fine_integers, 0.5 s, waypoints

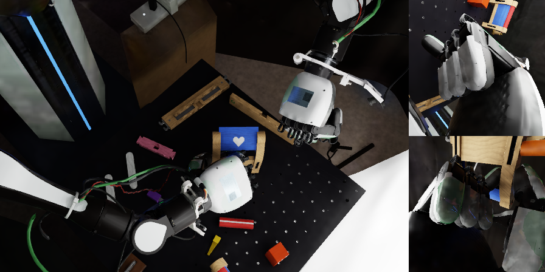R 446 51 84, -71 63 -33, -64 -76 -8, 14, tips 38 91 68, 39 52 72, 24 75 5, 40 72 -8, 55 70 -20. L 569 215 138, 15 13 -98, 11 -99 -11, 24, tips 17 -98 81, 18 -47 82, 14 -73 18, 31 -73 7, 48 -74 -3. Camera 647 -201 913, -28 30 -91, 73 68 0
44569,5125,8395,-21249,7099,14674,1376,3847,9094,6819,3926,5183,7246,2411,7473,542,3996,7220,-771,5513,7047,-1950,56883,21504,13812,-30057,-1495,-2325,2401,1670,-9791,8119,1769,-4704,8157,1420,-7313,1765,3084,-7349,741,4768,-7358,-299

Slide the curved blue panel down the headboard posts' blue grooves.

44590,5046,7685,-21240,7114,14660,0,3861,9155,6827,3927,5169,7251,2411,7473,542,3995,7220,-772,5511,7047,-1952,56853,21530,13747,-30046,-1491,-2307,2982,1676,-9728,8106,1771,-4771,8134,1422,-7313,1768,3082,-7349,738,4768,-7358,-299
